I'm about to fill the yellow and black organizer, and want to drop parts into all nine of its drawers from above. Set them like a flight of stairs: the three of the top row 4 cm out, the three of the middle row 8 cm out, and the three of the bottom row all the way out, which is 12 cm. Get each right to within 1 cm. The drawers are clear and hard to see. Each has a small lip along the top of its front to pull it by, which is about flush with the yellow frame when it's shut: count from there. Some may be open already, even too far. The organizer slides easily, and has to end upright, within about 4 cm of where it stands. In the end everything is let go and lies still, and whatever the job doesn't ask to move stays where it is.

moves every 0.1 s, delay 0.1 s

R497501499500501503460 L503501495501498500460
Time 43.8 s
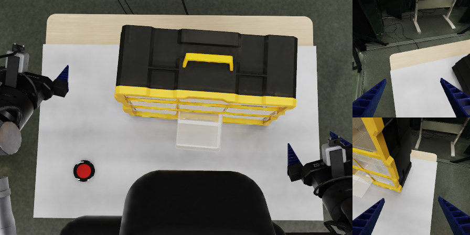C581 R581761280479558578596498528103e607676175 L421764326522559578597495477103e417721208

R494502498501503505460 L506502489502495499460
R489506496501505510460 L515506477505493498460
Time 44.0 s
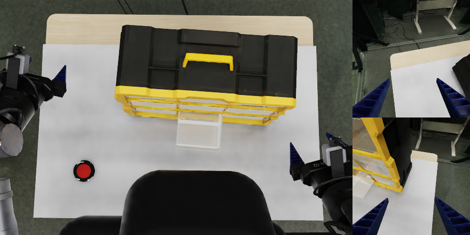C581 R580761280478558579596500527080e607677174 L421764325520558579598495479080e420722206

R484508495502506514460 L521508469507493499460
R479511492501507517464 L529514461507493497464e526490448
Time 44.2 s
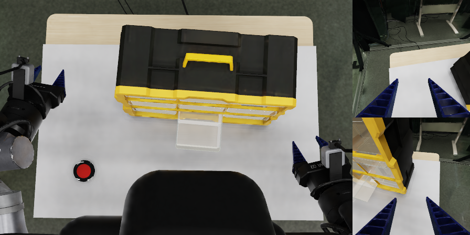C581 R578762279476554580597508523050e605678173 L424765320516554583599495484050e426722199

R475513490501508519480 L533515459509494496481e518482448
R473514489501507520494 L537519460507496491494
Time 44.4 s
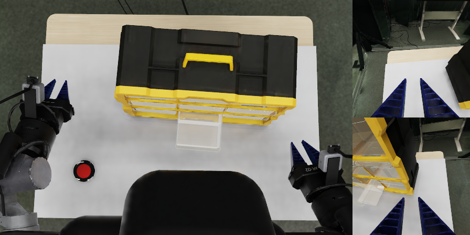C581 R573765278474550582596521518025e603681172 L430767313513548587599494489025e431720188

R472515488501507520500 L536518465506495485500
R472516488500506520500 L531517471504495481500
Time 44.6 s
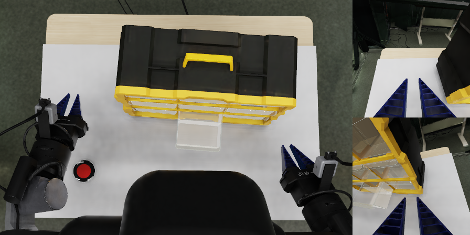C581 R567767276471545585593535513022e601684172 L438770306513541590599486492022e432717181

R471516488500505520500 L530518474502495478500
R471516488500505520500 L529516479501497477500
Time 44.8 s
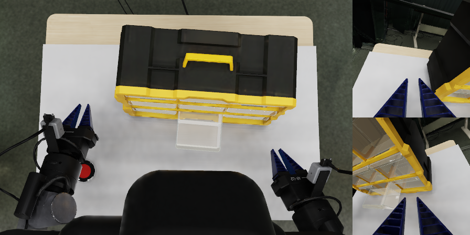C581 R561770273469540586587548509022e600688173 L444773300515536592596471496022e426713178

R471516488499505520500 L531516482501499476500
R471516489499503520500 L530513486501501476500
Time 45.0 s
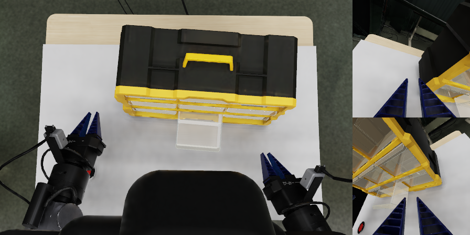C581 R555773271466535588579561506022e598691175 L449775296518531593589454498022e417711182

R470515489499503521500 L531513486500502476500
R471515490499502521500 L530512489499504476500
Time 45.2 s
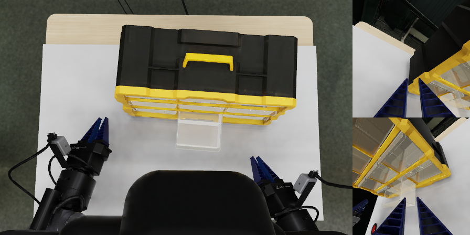C581 R549776269464529588569572504022e597696177 L455778293524527593578438498022e410711188

R471514491498502521500 L530511491499505475500
R471513493498501520500 L527509495498505476500
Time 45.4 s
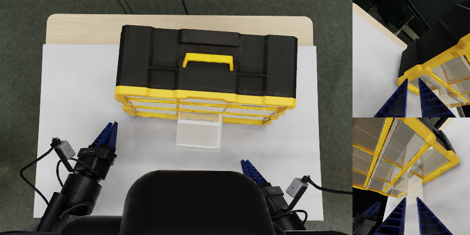C581 R543778267461524589556583502022e595701180 L461780291531522593564423497022e408712195

R471512493498501521500 L527510496497506476500
R472510496498500521500 L526507500497508476500
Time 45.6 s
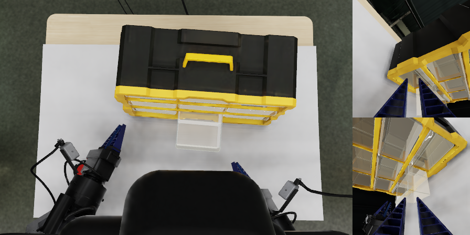C581 R537780266459519589542591500022e592706184 L467782290538518591548412497022e408715201

R473509498497499522500 L526506502496509476500
R478507500498499519500 L521504505495508479500
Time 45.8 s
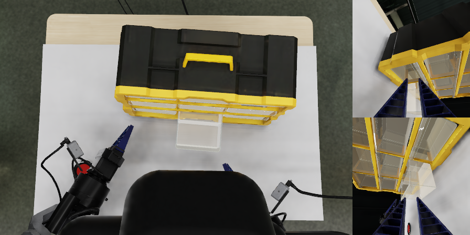C581 R532782265457513589526596499022e588711188 L472783290545512588530405498022e409717208

R481505501498498515500 L518504505495507483500
R487503502498498511500 L512502505497506487500
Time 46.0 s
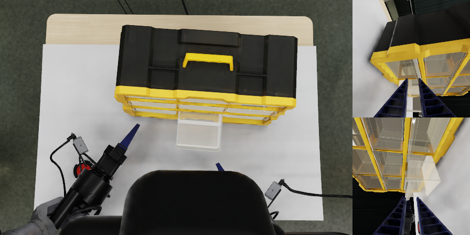C581 R527783266455508589513599497022e585715192 L476783291552508585515401501022e412719214

R491501502499499508500 L510501504498505491500
R495501500500500504500 L505501503499502496500
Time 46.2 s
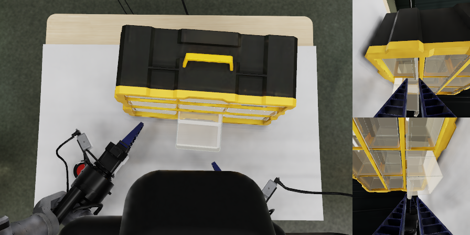C581 R525783266453506588505600496022e583717194 L479784292556506583506400503022e414720217

R498501500 L502500501
hold
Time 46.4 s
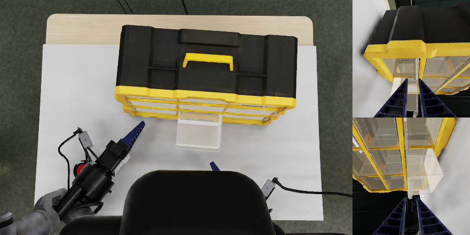C581 R524784266453505588503600496022e581718195 L479784292556505582503400504022e415721219

hold
hold
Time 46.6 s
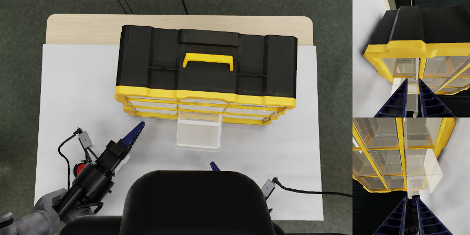C581 R525784266453505588503600496022e581718195 L479784292556505582503400504022e415721219

hold
R499498505 L500499504
R499497511 L500498508
R501497520 L500498514
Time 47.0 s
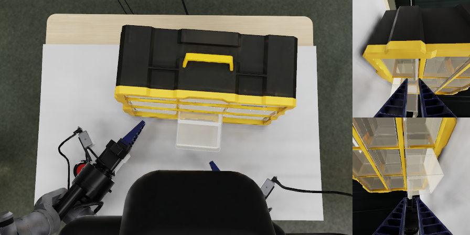C581 R524783267453505588503600496022e582718195 L480784293557505582503400503022e415721219

R503498526 L499498519
R503498520 L498499516
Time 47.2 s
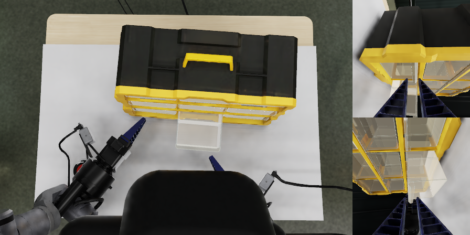C581 R524783272453505588503600496022e582718197 L480783296557505582503400503022e415721221

R502499512 L499500510
R501500505500500500477 L500500504499499500478
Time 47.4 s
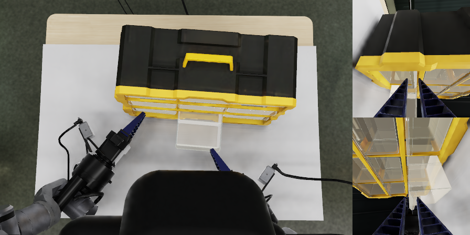C581 R524783275453505588503600496022e583719199 L480783298557504582503400503022e415721222

R502500503500500500477 L500500503500499500478
R502499501500500500488 L499500501500499500491
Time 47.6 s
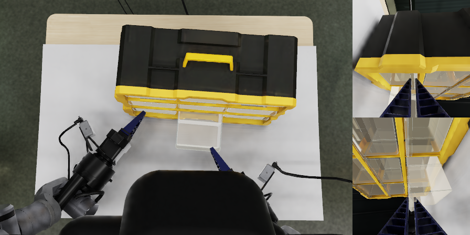C581 R524783276453505588503600496012e583719199 L480783299556505582503400504010e416721223

R501499501500500500488 L499500501500500500491
R501499501500500500488 L499500501500500500491
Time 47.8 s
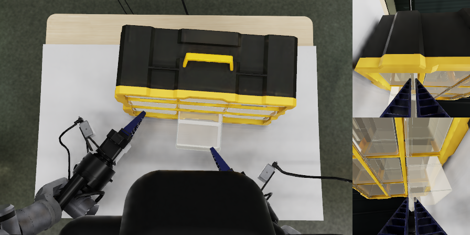C581 R524783276453505588503600496012e583719199 L480783299556505583503400503010e416721223

R501500498 L498500493
R501500496 L498500485
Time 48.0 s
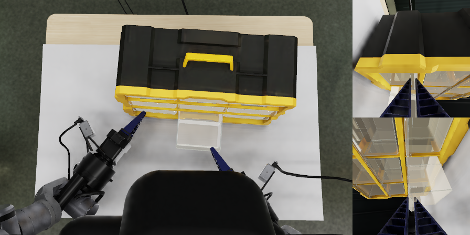C581 R524783276452505588503600496012e583719199 L480783299556505582503400504010e416721222

R500499490 L497500465
R500499486 L496500451
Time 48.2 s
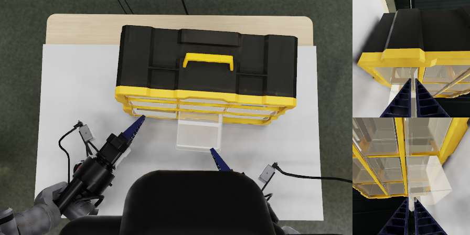C581 R524783275452505588503600496012e583718198 L480783294556505582503400503010e415721219

R500500484 L496500445
R500500485 L496500445
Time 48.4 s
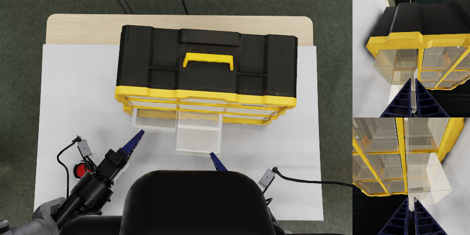C581 R524783272452505588503600496012e583718197 L479783284557504582504400503010e413720214

R500500489 L497500460
R500500493 L498501474
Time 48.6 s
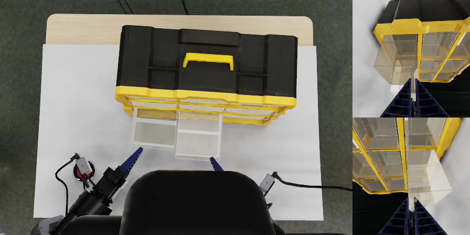C581 R524783269452505588503600496012e582718196 L479783274557505582503400503010e413719208

R500500496 L499500489
R500500498 L499500495
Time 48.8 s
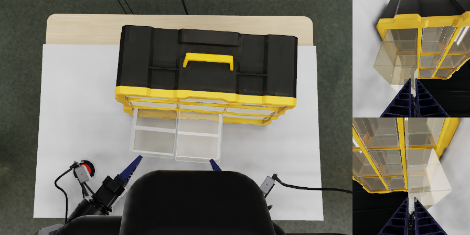C581 R524783268452505588503600496012e582718195 L478783270556504582503400503010e413719206

hold
hold
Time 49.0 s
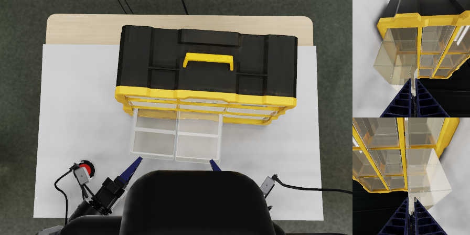C581 R524783268452505588503600496012e582718195 L478783269556505582503400503010e413719205

R501500499500500500514 L499500499500500500514
R501500498500500500510 L499500498500500500513
R500500491500500500507 L499500492500500500510
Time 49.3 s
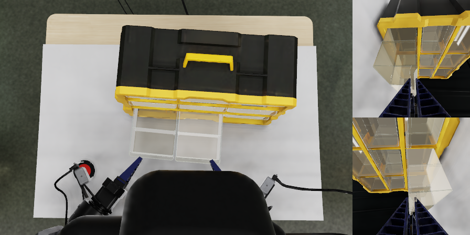C581 R524783268453505588503600496018e582717195 L478783269556505582503400503016e413719205

R499501485 L499501486
R498496483 L500495486
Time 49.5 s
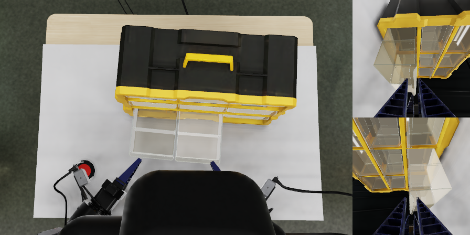C581 R524782266453504588503600497021e582717194 L478783267556504583503400503022e412718204

R498490485 L501488490
R499474500501500501500 L501473506
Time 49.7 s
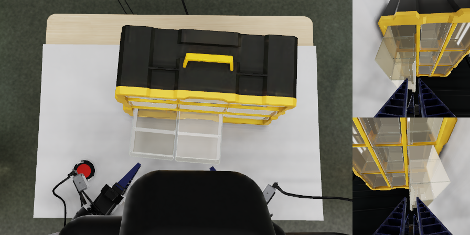C581 R524781262453505588503600496021e583716192 L478781265556505582504400503022e411717203

R499462514502500502500 L502462521501500498500
R501456535503500503500 L503456538502500497500
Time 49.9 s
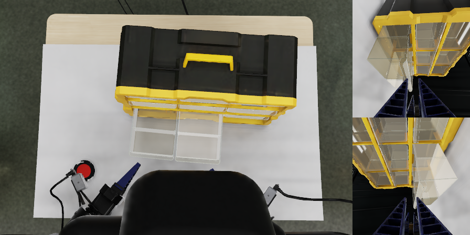C581 R524775263453504588503600497021e586713189 L478776266557505582504400503022e406714202

R501457547502500502500 L504459547502500497500
R502466554 L503465552503500497500
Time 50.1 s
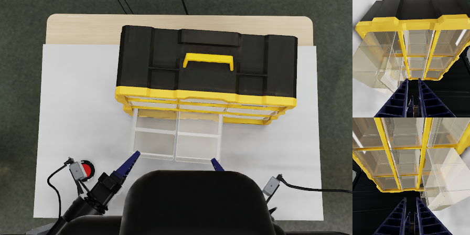C581 R524767271453502588501600498021e591710189 L478768274557504582502400503022e402711204

R501476554502500501500 L503474550503500498500
R501488541 L502485537
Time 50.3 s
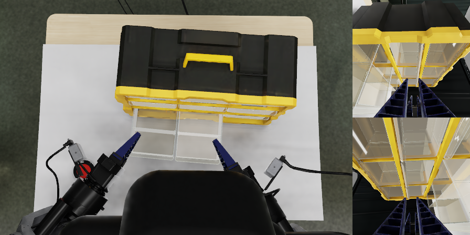C581 R525761281453501588500600499021e594709192 L479762285557502582501400501022e400710207

R501494527 L502493525
R500499513 L501499511
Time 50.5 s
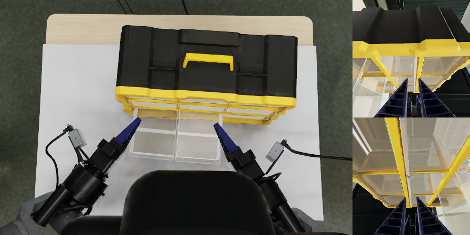C581 R525759289453500588500600500021e594711195 L479759292557500582500400500022e399710211

R500499505 L501499505
hold
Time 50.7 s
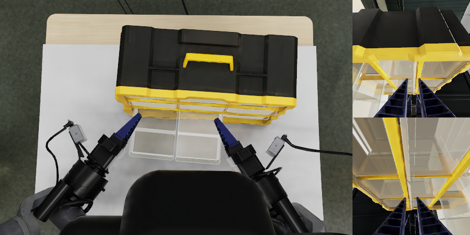C581 R525759291453500588500600500021e595711196 L479759293557500582500400500022e399710212

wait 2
R501500507 L502500508
R503500514 L502500514
